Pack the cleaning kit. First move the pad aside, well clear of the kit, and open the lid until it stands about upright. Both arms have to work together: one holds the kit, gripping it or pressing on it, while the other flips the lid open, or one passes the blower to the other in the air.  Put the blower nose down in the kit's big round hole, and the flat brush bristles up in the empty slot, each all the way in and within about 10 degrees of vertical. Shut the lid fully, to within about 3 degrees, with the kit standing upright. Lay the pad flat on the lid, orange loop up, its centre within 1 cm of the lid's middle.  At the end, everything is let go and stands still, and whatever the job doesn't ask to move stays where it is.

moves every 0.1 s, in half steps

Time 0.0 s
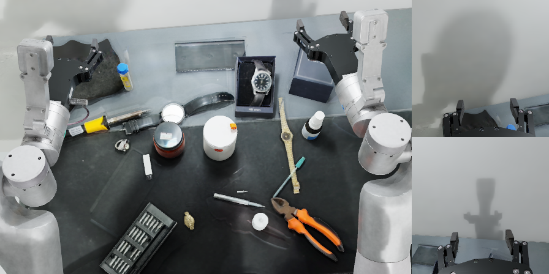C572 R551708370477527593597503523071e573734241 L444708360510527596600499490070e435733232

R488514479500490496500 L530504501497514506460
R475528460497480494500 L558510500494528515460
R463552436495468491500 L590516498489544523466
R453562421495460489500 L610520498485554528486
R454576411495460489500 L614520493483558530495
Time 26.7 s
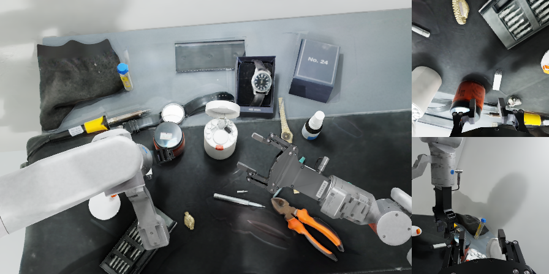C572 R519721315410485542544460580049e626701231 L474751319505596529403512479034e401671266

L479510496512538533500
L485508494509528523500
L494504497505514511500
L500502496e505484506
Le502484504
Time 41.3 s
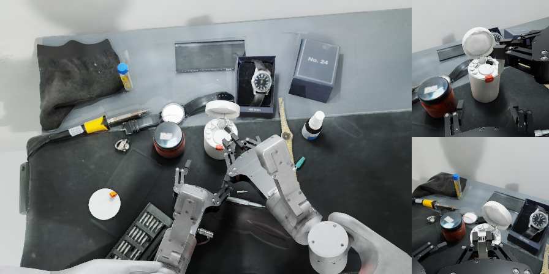C572 R511733323445533577581501558012e613717227 L502750315532534588594500466069e406704255

L519520558
L522522570
L521520566e527520509
L521518560e525520505
L516522553
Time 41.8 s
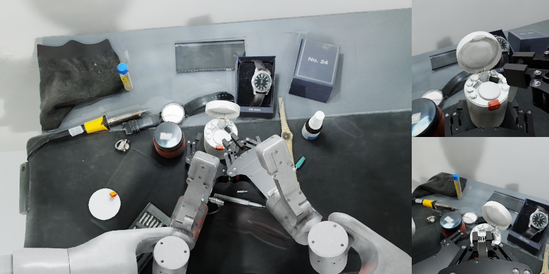C572 R511733323445533577581501558012e613717227 L507755330532533589594500466069e412707259

L509512529
L503502510
hold
hold
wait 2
R488498517514500498490 L500500502500500500480
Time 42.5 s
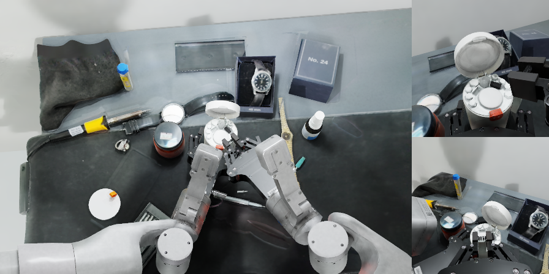C572 R511733323445533577581501558012e613717227 L508756333532533589594500466069e414708260

R478498535526500499490 L500500502500500500480
R468502542530500499490 L500502500500500500486
R466504542532502498490 L500502500500500500486
R475512529520502500490 L500502500500500500486
R488522515508502501490
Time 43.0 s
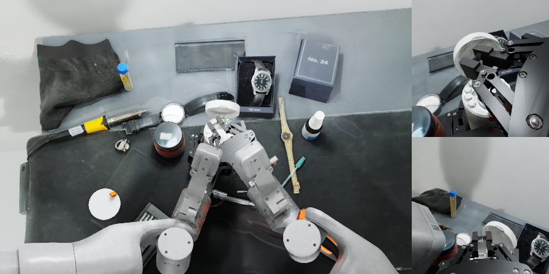C572 R505734332446514583582486556012e606723231 L508756333532533589594500466064e414708260

R497514508
R500508502
hold
hold
R502508502
R502516504
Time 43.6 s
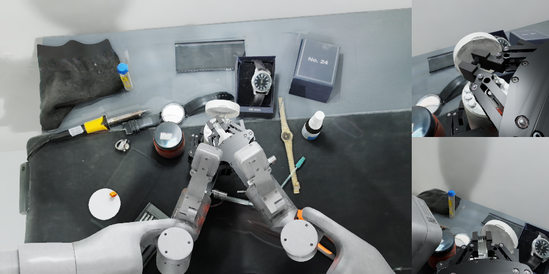C572 R504735333446512583582486555012e605723231 L508756333532533589594500466064e414708260

R500516496
R499512490
R498510486
R498510484
R499510488494498499490
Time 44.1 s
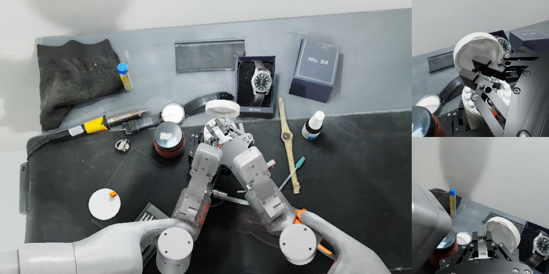C572 R504736332447512584583486555012e605723230 L508756333532533589594500466064e414708260

R501510492490498499490
R500510498484496498490
R498512500480496498490
R496510504480496500490
R497510506478498500490
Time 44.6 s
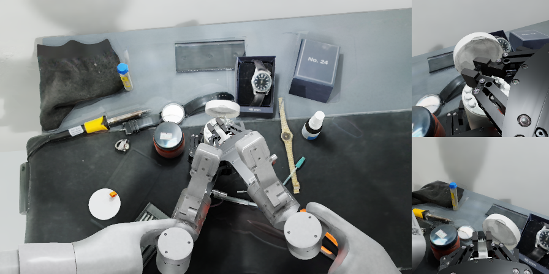C572 R505737333445522581582493557012e605723231 L508756333532533589594500466064e414708260

R497510508478498500490
R497510510478498500490
R499506506486498500490
hold
hold
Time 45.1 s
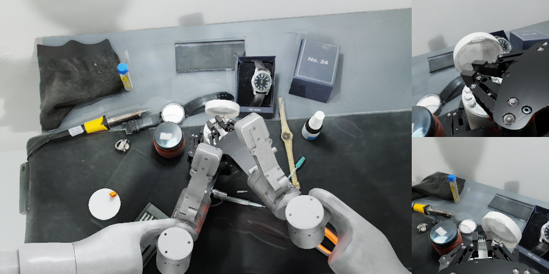C572 R504739334445534576581501558012e603724234 L508756333532533589594500466064e414708260

hold
hold
R500510502
R500522502
R500520502
R502512500
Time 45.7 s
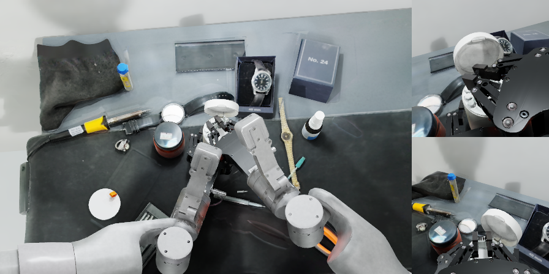C572 R504741335444533576581501559012e603725234 L508756333532533589594500466064e414708260

R502506498
R502506498
R502506498
R500504500
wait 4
R500500500500500500514 L500500500500500500514
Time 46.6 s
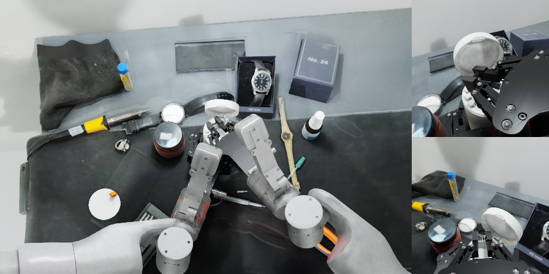C572 R504741335444534576581501559012e603725233 L508756333532533589594500466064e414708260

R500500500500500500512 L500500498500500500507
R500500500500500500510 L500500498500500500506
R502498498 L496498502
R507476491 L493494493
R514454482 L490490483
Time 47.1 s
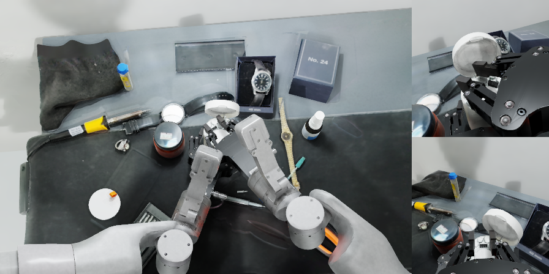C572 R505739333444534576581501559022e605723234 L508755332532533589594500466069e413708259

R532452480493482489500 L487488469
R546464479483464476500 L484486464
R560466493485458470500 L468482443494502503500
R558468498485456470500 L449480425489506505500
R561474501485458470500 L416494449469514513500e405428440
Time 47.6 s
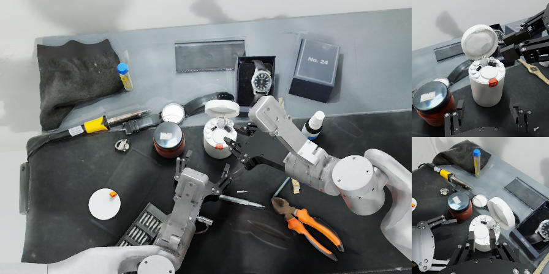C572 R514733326432558545555500583022e618708244 L500753317535542584592500461069e403701252

R559472506487460469500 L393510480454522521500e398396435
R547478505489470477500 L371498502456524525500
R535476510494478483500 L369494500458526525500
R519488506497490490500 L368486492466524524500
R507488511 L371482484472524523500
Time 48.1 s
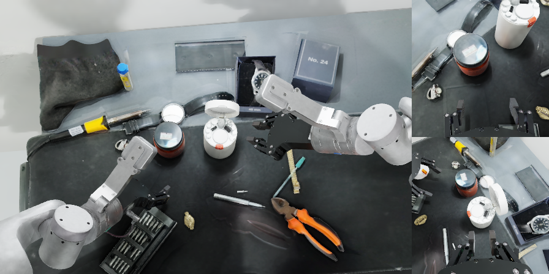C572 R523730326434571525536501593022e623695255 L474756312540576552580498441069e385678237

R502496504e506484503 L382478467480522518500
Re508482503 L389470460489518513500
R504498504 L417474461495512509500
L440478466499508506500
L472488481
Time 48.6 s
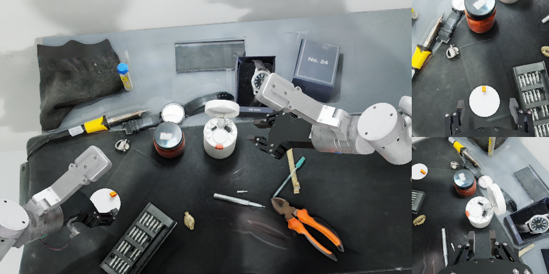C572 R523729326435571525537500593022e624693255 L451751301538585536569499428069e381667218

L488496497
hold
hold
hold
hold
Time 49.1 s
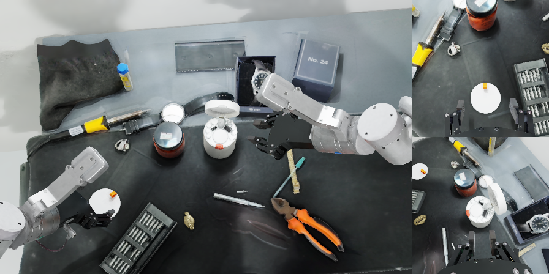C572 R523730326435571525537501593022e623693257 L450750300538585536569499428069e381666218

R483496524500500500478 L509520513500502500460
R467494548500498500478 L521542524500502500460
R444486575502498502487 L525550523500502500467
R432482594 L524548517498502498487
R435492584 L520542516
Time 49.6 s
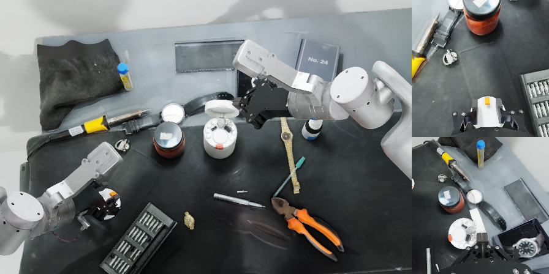C572 R513729342435572525537500593000e613697269 L455760306539585535568499427027e382670227

R445506568 L516536514
R468522518 L509520507
R483528476 L502508500
R494526444
R496516432e527508467
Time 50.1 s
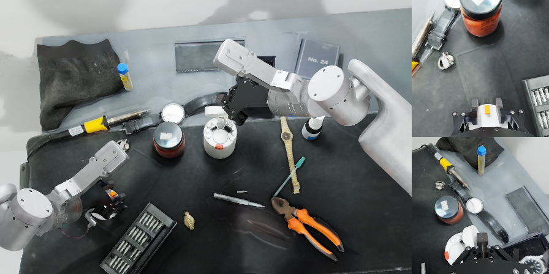C572 R507733341434571526536500593000e609700271 L456763307539585535568498427027e383672231

R496524432e526506465
R501540437
R499546452
R498542468
R500536484
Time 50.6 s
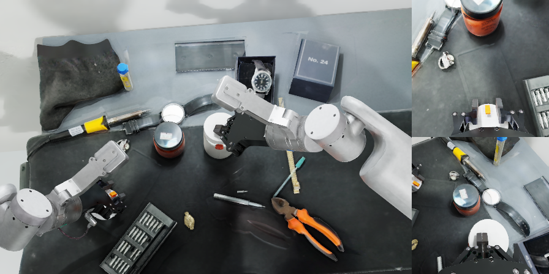C572 R506740330434571526536500593000e613702265 L456763307539585535568499427027e383672231

R501534488
R501520494
R504510498
R513488494
R521468490
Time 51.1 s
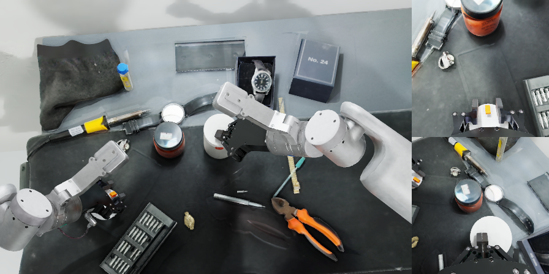C572 R507741328434571525536500593000e614701263 L456763307539585535568499427027e383672230

R543444487
R563432487e554440476
R581434489e562428463
R589438490
R578452491
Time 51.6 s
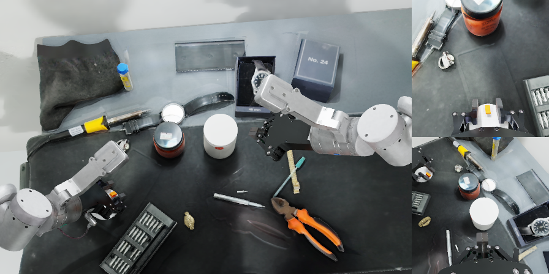C572 R521727325434571525536501593000e625689256 L456763307539585535568499427027e383672230

R566466493
R536484494
R514496498
R500502496
hold
hold
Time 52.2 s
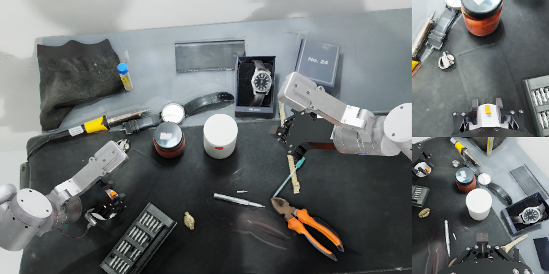C572 R530723324435571526536500593000e630682250 L456763307539585535568499427027e383672230

R521472490 L502500502500500500473
R540444481 L502500502500500500473
R553434486 L502500500502500500484
R553438488 L500502500500500500494
R534462496 L504474500500502500494
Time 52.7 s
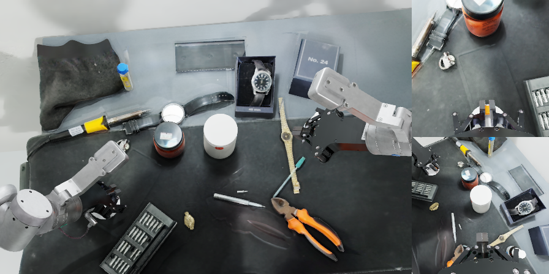C572 R539710320434571525536501593000e634672243 L456763307539585535568498427006e383672231

R514488502 L506446501500502500494
L541432522502518500494
L572438536502534500494
L600444549504548500494
L609448554504552500494
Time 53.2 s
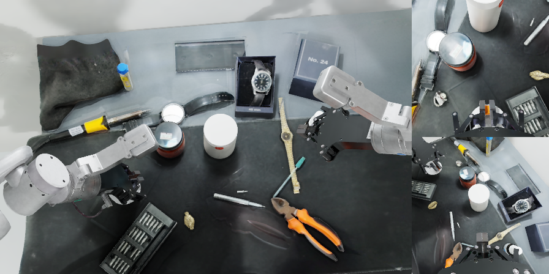C572 R540710320435571525536500593000e634671242 L472750312547586522546497411006e387671244

L615448556504554500494
L615448554504554500494e572498619
L616450551504554500494e585494615
L619450553502552498494
L612452552502552500494
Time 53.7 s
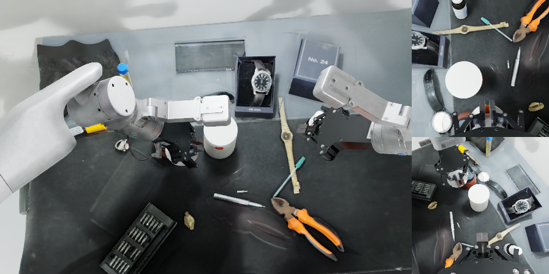C572 R540710320434571525536500593000e634671242 L500738324553585497499498400006e407669272

L604458549504550502494
L579482538504536500494
L555504528502524500494
L524530513500512502494
L510542503
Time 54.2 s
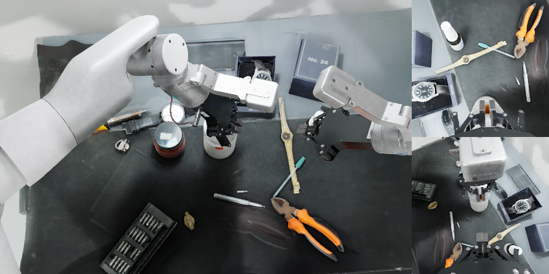C572 R539709320434571525536500593000e634670242 L515737330550585486475499403006e426667285

L500530500
L502510500
hold
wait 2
L500498500500500498518
L500498500500500500518
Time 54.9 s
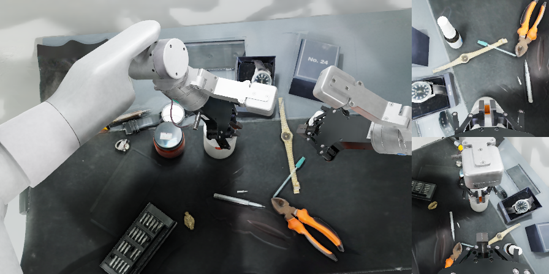C572 R539709320434571525536500593000e634670242 L515740330550585486474499403014e427668285

L500498500500500500515
hold
L496476500
L490452503
L477426509
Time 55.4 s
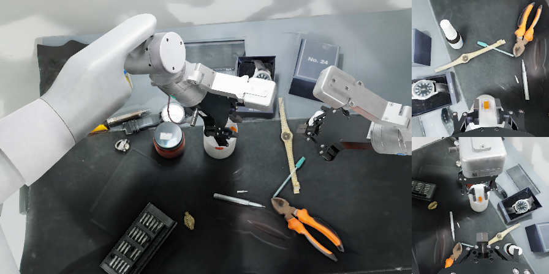C572 R539709320434571525536500593000e634670242 L513734330550585485474498403022e425665284

L467416510
L465428512e479450488
L467448512e485456490
L477476507
L490492503
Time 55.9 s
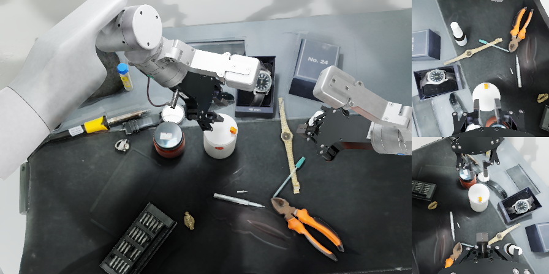C572 R539709320434571525536500593000e634670242 L507721333550585486475499403022e422657282

hold
hold
hold
hold
hold
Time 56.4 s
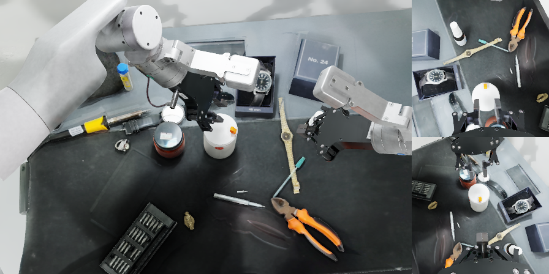C572 R539709320434571525536500593000e634670242 L507721333550585486475499403022e422657282

hold
hold
hold
hold
hold
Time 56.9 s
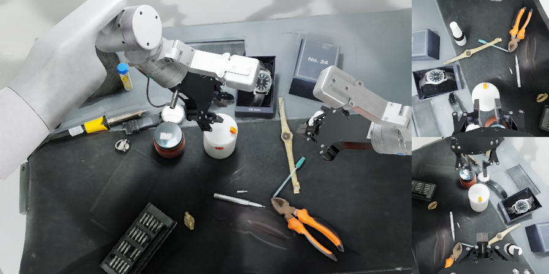C572 R539709320434571525536500593000e634670242 L507721332550585486474499403022e422657282

hold
hold
hold
hold
hold
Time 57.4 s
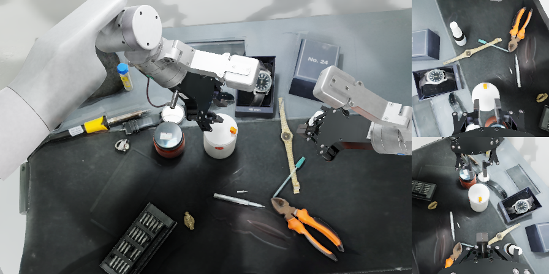C572 R539709320434571525536500593000e634670242 L507721332550585486474499403022e422657282

done
